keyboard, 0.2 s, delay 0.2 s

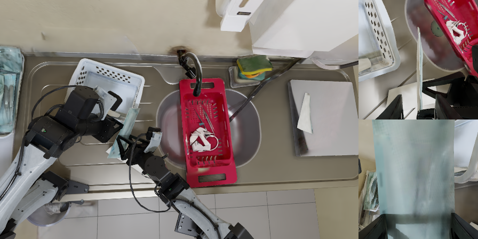R -25 839 97, -64 36 68, 59 79 15, 57. L -56 771 135, 58 79 19, 75 -42 -51, 31. Camera 979, 18 97 19, 98 -18 0

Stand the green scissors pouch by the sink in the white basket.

R> x6
